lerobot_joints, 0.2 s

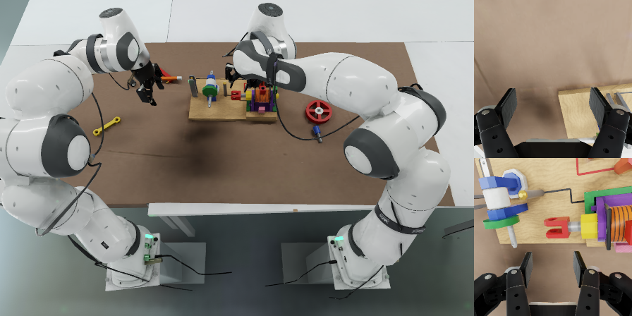R joints 47 15 -14 -100 18 124 36, 518 15 168, 1 28 -96, -16 -95 -28, 52. L joints -49 -2 35 -122 -9 116 -81, 502 323 138, -12 -15 -98, 97 -23 -8, 80. Camera -179 1 1049, 42 2 -91, 0 -100 -2
{"right_j1.pos": 47.5, "right_j2.pos": 15.1, "right_j3.pos": -13.7, "right_j4.pos": -100.2, "right_j5.pos": 18.1, "right_j6.pos": 123.7, "right_j7.pos": 35.8, "right_grip.pos": 59, "left_j1.pos": -49.2, "left_j2.pos": -2.0, "left_j3.pos": 35.3, "left_j4.pos": -122.0, "left_j5.pos": -8.8, "left_j6.pos": 115.8, "left_j7.pos": -81.1, "left_grip.pos": 91}

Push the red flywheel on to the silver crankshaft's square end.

{"right_j1.pos": 48.9, "right_j2.pos": 6.6, "right_j3.pos": -15.4, "right_j4.pos": -111.2, "right_j5.pos": 13.4, "right_j6.pos": 126.5, "right_j7.pos": 42.7, "right_grip.pos": 59, "left_j1.pos": -49.5, "left_j2.pos": -5.9, "left_j3.pos": 34.7, "left_j4.pos": -125.1, "left_j5.pos": -5.0, "left_j6.pos": 117.0, "left_j7.pos": -77.9, "left_grip.pos": 91}
